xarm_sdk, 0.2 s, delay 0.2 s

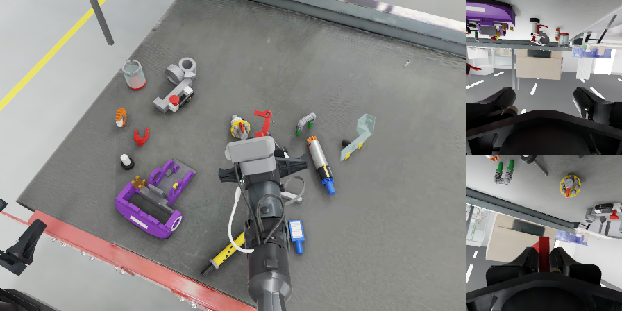R 478 -126 194, 90 31 -32, -39 89 -24, 13. L 187 262 156, 99 -10 -6, 10 99 -5, 80. Camera 131 -195 760, 46 17 -87, 35 -94 0
right.set_servo_cartesian([478.0, -126.1, 193.5, -143.2, 66.8, -121.9])
right.set_gripper_position(134)
left.set_servo_cartesian([187.1, 261.7, 155.8, -141.2, 85.2, -147.1])
left.set_gripper_position(790)

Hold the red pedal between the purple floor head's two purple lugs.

right.set_servo_cartesian([419.4, -135.8, 182.9, -132.7, 74.1, -104.6])
right.set_gripper_position(0)
left.set_gripper_position(785)
